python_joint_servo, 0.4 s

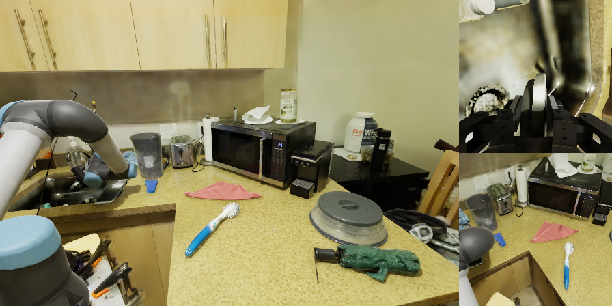R joints -122 -31 82 -167 -46 -146, 825 -158 18, 64 42 -64, 52 38 77, 26. Camera -520 -94 542, 71 -62 -33, -66 -75 -2
arm.servo_j([-2.132, -0.539, 1.423, -2.922, -0.802, -2.548])
arm.gripper.move(0.026)

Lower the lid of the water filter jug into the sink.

arm.servo_j([-2.086, -0.401, 1.288, -2.596, -0.666, -2.802])
arm.gripper.move(0.000)
